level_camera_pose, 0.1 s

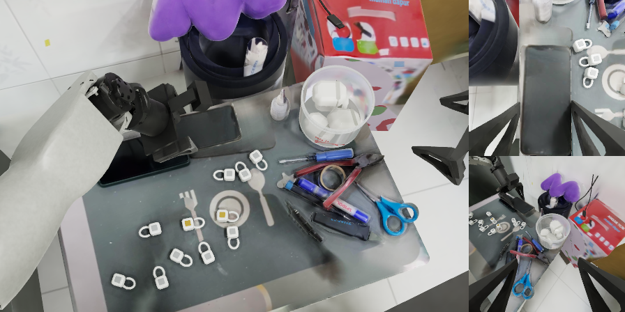R 294 786 345, -70 55 45, 55 0 84, 89. L -86 938 404, 49 86 14, 26 0 -96, 73. Camera 984, 0 93 36, 100 0 0
R573696336430555545555500584089 L478735351549586514526500404073

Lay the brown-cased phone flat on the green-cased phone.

R574696337431555546555500583089 L470734348549586514527501404062
